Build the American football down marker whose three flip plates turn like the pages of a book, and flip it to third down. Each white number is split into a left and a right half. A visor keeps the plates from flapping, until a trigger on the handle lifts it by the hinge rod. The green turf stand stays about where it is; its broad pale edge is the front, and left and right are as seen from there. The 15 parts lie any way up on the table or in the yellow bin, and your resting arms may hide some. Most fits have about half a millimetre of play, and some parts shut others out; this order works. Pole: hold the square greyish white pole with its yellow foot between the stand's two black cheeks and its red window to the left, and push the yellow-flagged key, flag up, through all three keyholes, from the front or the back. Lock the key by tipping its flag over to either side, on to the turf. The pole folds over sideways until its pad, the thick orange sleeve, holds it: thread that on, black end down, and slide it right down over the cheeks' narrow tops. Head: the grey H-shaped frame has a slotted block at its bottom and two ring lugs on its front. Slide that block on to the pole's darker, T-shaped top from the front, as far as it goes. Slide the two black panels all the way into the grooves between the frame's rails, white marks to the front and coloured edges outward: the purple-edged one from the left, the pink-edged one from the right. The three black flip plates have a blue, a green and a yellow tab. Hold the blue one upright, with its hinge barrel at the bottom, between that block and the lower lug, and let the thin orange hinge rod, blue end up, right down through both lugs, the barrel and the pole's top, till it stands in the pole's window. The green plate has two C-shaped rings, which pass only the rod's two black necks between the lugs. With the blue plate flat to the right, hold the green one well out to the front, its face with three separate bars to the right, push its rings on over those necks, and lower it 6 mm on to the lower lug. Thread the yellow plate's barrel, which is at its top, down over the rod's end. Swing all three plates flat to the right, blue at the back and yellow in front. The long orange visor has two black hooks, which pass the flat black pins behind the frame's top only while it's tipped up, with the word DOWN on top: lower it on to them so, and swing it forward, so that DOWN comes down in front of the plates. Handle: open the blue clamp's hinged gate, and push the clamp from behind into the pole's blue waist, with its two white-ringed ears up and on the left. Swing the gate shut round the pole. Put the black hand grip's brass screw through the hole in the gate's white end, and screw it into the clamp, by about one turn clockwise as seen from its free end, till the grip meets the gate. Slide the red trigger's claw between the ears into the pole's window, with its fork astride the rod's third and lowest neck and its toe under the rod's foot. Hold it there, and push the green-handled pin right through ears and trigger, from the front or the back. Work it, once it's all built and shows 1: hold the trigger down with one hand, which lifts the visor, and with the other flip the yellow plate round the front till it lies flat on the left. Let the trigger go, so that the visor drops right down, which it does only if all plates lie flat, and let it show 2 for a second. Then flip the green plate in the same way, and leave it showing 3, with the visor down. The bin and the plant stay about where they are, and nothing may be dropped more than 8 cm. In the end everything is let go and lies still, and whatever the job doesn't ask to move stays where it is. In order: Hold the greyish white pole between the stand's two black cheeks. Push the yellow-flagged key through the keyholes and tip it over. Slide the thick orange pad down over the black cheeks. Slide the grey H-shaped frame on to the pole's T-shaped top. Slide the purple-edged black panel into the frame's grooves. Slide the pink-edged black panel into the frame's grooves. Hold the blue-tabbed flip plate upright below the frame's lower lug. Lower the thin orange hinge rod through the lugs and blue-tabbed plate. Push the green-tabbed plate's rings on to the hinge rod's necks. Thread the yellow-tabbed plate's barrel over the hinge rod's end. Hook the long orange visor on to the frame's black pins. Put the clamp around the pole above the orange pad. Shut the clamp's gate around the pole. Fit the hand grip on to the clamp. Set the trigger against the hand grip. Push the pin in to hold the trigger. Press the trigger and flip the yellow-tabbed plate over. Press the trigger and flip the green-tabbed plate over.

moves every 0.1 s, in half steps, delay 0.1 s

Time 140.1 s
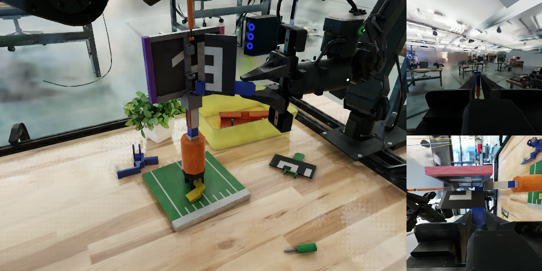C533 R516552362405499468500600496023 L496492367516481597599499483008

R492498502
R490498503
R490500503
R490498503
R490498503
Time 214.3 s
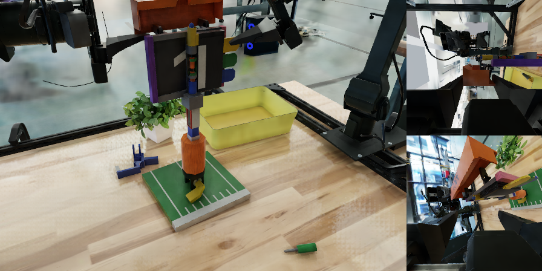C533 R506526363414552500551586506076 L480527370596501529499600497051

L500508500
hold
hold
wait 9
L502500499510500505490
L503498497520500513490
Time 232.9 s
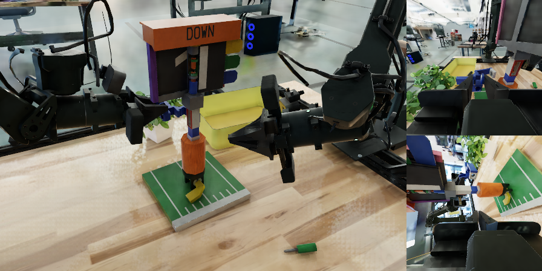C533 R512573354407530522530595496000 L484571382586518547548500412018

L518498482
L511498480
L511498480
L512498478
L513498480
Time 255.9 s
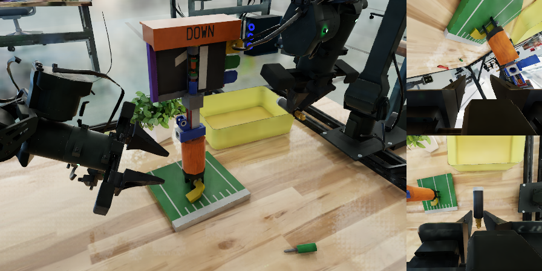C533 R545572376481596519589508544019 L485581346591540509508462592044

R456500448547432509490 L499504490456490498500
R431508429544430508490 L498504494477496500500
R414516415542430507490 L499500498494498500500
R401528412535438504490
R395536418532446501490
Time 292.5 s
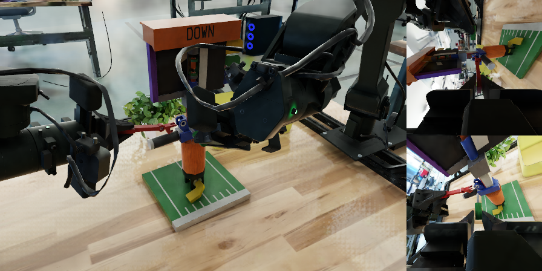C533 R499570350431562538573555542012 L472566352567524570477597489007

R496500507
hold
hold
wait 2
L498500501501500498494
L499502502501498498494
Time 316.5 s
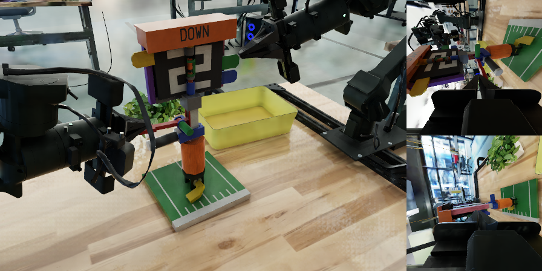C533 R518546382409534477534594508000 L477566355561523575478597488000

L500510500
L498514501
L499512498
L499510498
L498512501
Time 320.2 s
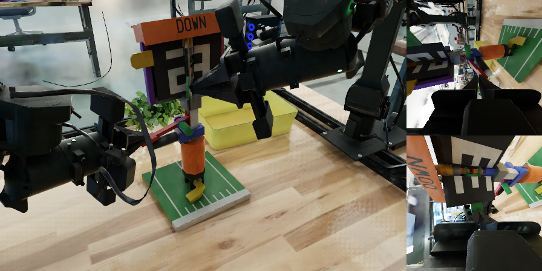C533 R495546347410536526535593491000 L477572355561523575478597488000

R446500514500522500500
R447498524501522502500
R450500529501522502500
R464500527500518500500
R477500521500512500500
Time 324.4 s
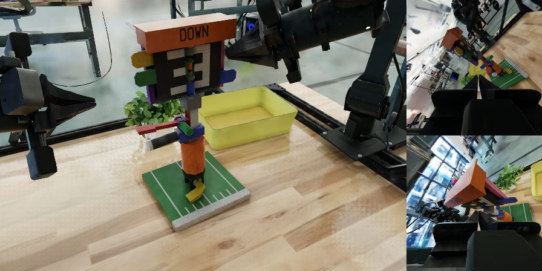C533 R512539365410538521544573553000 L460550344575526560528571435000

R582530568550438487500 L431496443435502455540
R580534558547436497500 L437506441434502459540
R579536548547434505500 L439514441437502462540
R576534532546436516540 L454514455450502471530
R573530520544436522540 L468514468465502479516
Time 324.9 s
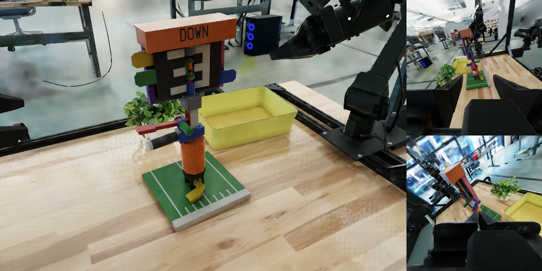C533 R533546380409540488505539592004 L444548330585523547545513412062

R567524507540442530540 L485508484483502491500
R564518498537446535540 L496502493495502497500
R546510495530460531529
R531510493522474525516
R515504495510488514500
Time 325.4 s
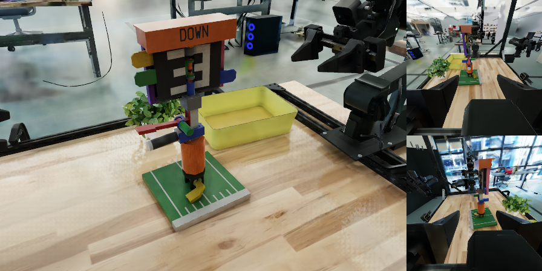C533 R548550382412524458458505591069 L441550327587523543544500410071

R506504498503496503500
hold
hold
hold
hold
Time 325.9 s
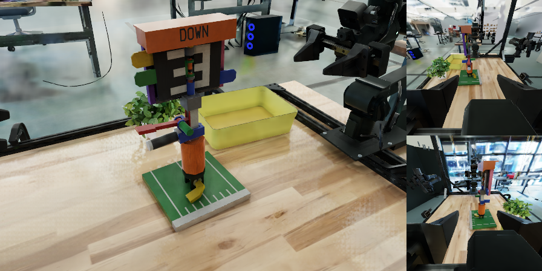C533 R549550381413522456455501590072 L441549327587523543544500410071

hold
hold
hold
hold
hold
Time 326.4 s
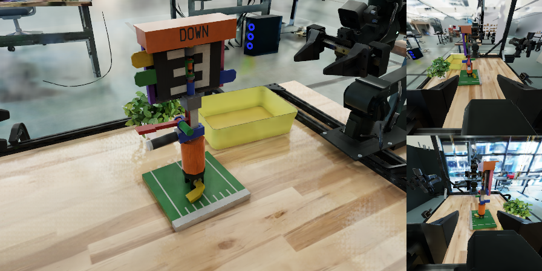C533 R549550381413522456455501589072 L441549327587523543544500410071

hold
hold
hold
hold
hold
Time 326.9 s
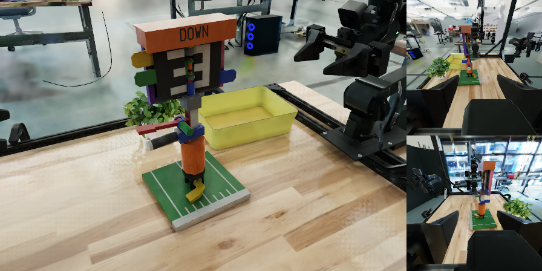C533 R549550381413522456455501589072 L441549327587523543544500410071

done
